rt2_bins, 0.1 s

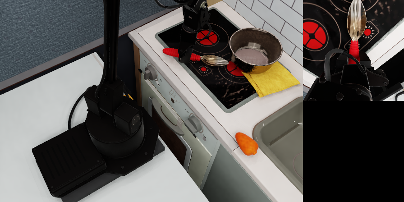R 243 106 13, 2 1 -100, -72 -69 -2, 19. Camera -103 -287 570, 30 48 -83, 84 -54 0

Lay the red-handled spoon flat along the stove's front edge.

0 122 128 135 127 131 128 233
